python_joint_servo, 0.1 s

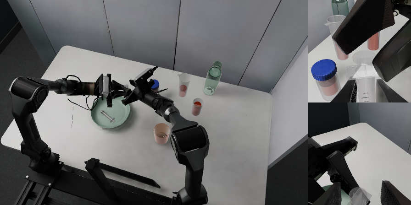R joints 34 106 -60 -56 -33 45, 364 57 226, 44 84 -32, 87 -49 -6, 39. L joints -7 107 -45 72 -61 -33, 360 73 185, 39 -88 -28, -91 -41 1, 16. Camera -209 -231 1119, 50 15 -85, 29 -96 0
right.servo_j([0.591, 1.847, -1.046, -0.974, -0.574, 0.789])
right.gripper.move(0.039)
left.servo_j([-0.126, 1.864, -0.786, 1.249, -1.063, -0.581])
left.gripper.move(0.016)

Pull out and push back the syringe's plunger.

right.servo_j([0.600, 1.854, -1.053, -0.961, -0.561, 0.778])
right.gripper.move(0.038)
left.gripper.move(0.000)
